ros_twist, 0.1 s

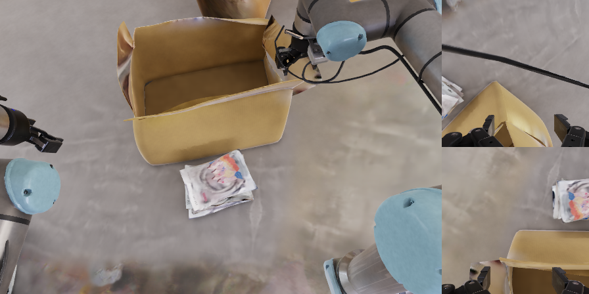R 554 -299 508, 14 -1 -99, 8 100 0, 78. L 505 375 597, 44 -1 -90, 69 65 33, 77. Camera 20 -1 1162, 49 -3 -87, -26 -96 -11

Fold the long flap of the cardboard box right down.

right_twist: {linear: {x: 0.041, y: 0.035, z: -0.023}, angular: {x: 0.00, y: 0.09, z: 0.00}}
right_gripper: {position: 0.072}
left_twist: {linear: {x: 0.031, y: -0.014, z: -0.005}, angular: {x: 0.08, y: 0.02, z: -0.16}}
left_gripper: {position: 0.082}
